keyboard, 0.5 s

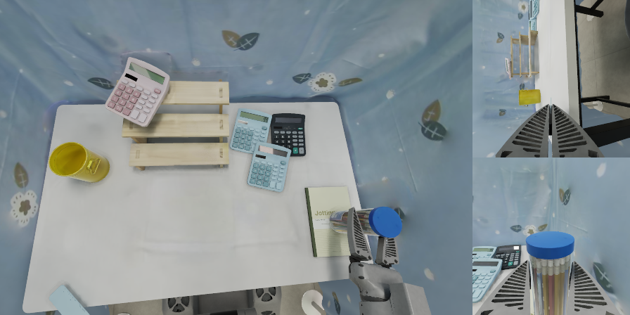R 381 515 -5, 22 25 94, 97 0 -23, 76. L -343 614 -261, 5 30 95, -2 95 -30, 2. Camera 663, 7 96 28, 100 -8 0

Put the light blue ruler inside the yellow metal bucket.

R> a1 f1 z20 L> a4 r17 w35 q4 l6 x2
